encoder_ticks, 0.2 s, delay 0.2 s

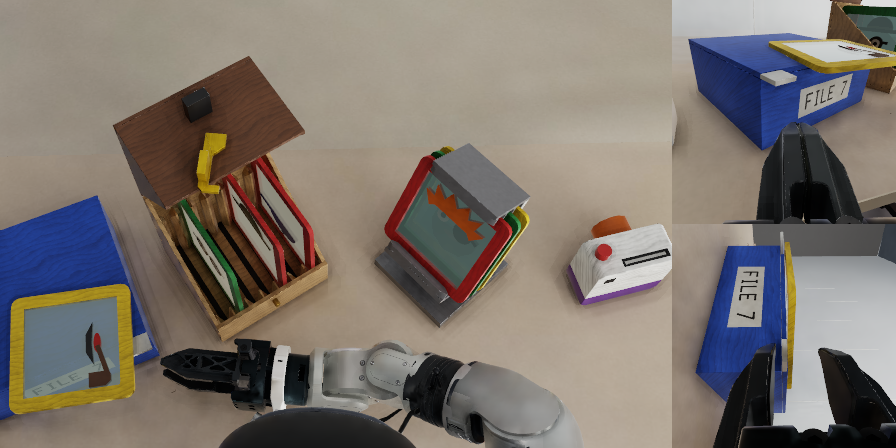R joints -66 -17 86 28 -37 -23 -34, 226 165 80, 2 100 0, 0 0 100, 26. L joints 25 23 50 23 -44 -22 -80, 122 345 57, 98 -21 0, -21 -98 3, 0. Camera -3 -3 859, 45 3 -89, 7 -100 1
1301,1854,3027,2364,1622,1787,1666,26,2336,2304,2612,2309,1549,1798,1142,0

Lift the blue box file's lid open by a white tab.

1300,1857,3031,2366,1619,1784,1666,26,2337,2309,2611,2312,1547,1783,1145,0
